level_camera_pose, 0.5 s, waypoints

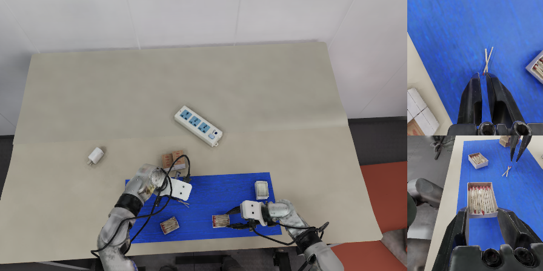R 85 969 192, -88 47 -6, -6 1 100, 32. L -71 986 266, 40 91 -8, -35 7 -93, 7. Camera 1020, 1 90 44, 100 -1 0
R521742298412547494494501600032 L482747317540591492465507407007

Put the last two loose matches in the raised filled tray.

R521742298412547494494501600031 L481747317538592491463506407007
